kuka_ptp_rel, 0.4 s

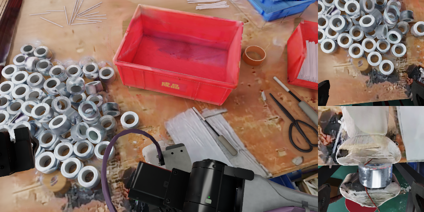R joints 62 85 73 -71 8 59, 151 -17 177, 18 4 -98, 5 -100 -3, 90. L joints 12 74 91 -80 6 11, 273 289 311, 46 -1 -89, -1 -100 1, 90. Camera 100 37 702, 46 -9 -88, -20 -98 0

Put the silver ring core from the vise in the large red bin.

R: PTP_REL {A1 0.08, A2 -0.07, A3 -0.16, A4 0.27, A5 0.17, A6 -0.17}
